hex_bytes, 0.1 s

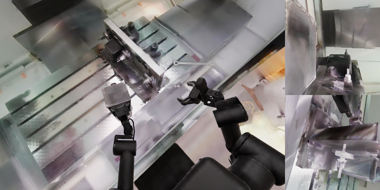R 218 784 332, -68 56 47, 55 -3 83, 107. L -152 843 311, -36 4 93, 93 -1 36, 94. Camera 915, 0 93 36, 100 0 0

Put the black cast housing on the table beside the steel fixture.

8008008008008008000007A18238107F97EC7FA633
